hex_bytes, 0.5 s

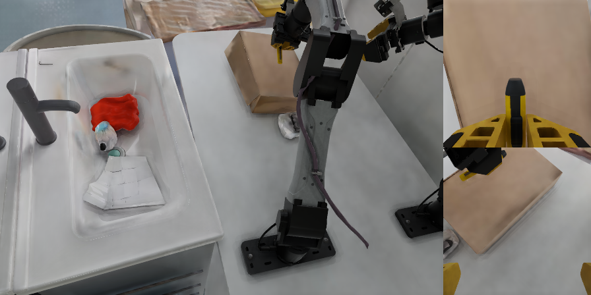R 422 456 702, -62 66 42, 57 2 82, 94. L 219 531 771, -14 92 36, 99 17 -3, 13. Camera 670, 7 80 59, 100 -9 0

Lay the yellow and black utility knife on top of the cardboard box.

8008008008008008000007958099237EB76C81EFFF
